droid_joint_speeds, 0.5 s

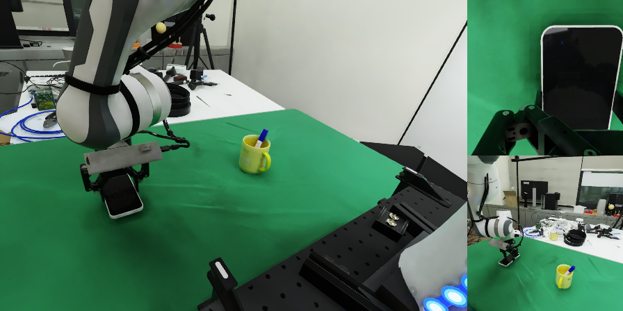R joints 27 60 0 -99 0 159 26, 555 282 18, 0 0 -100, 1 100 0, 75. Camera 43 355 459, 66 -53 -53, -55 -83 13

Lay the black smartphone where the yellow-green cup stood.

[0.00, 0.05, 0.00, 0.04, 0.00, 0.01, 0.00, 0.61]
